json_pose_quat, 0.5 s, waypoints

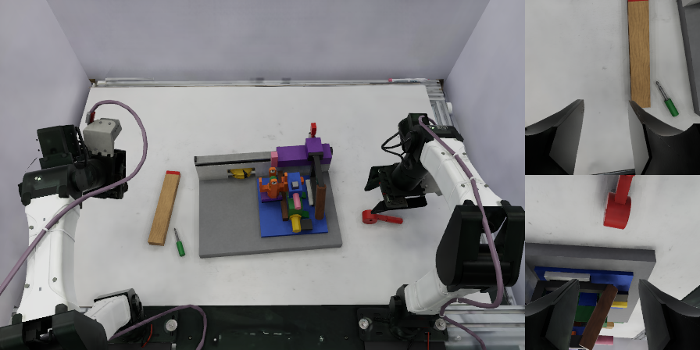R 271 -263 116, 3 10 -100, -99 -12 -4, 58. L 267 338 205, 63 -10 -77, -17 -99 -1, 44. Camera -168 9 954, 52 0 -86, -1 -100 0
{"right": {"position": [0.271, -0.263, 0.116], "rotation": [0.045, -0.748, 0.662, 0.021], "gripper": 0.058}, "left": {"position": [0.267, 0.338, 0.205], "rotation": [0.024, 0.936, -0.080, 0.341], "gripper": 0.044}}

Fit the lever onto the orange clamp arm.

{"right": {"position": [0.266, -0.286, 0.075], "rotation": [0.091, -0.673, 0.732, 0.061], "gripper": 0.059}}
